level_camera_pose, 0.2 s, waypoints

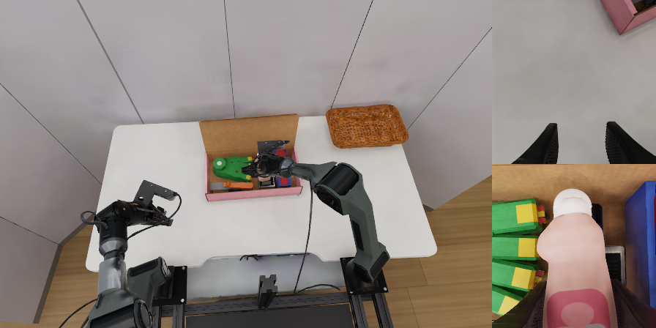R 41 996 524, -4 92 40, 100 0 8, 45. L -294 874 318, 15 91 38, 93 -1 -36, 35. Camera 1051, -2 88 48, 100 2 0
R510749381496592540600500508045 L426718330515591538593499464035

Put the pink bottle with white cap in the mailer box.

R511749381497592539600500508000 L426718330515591538593499464036
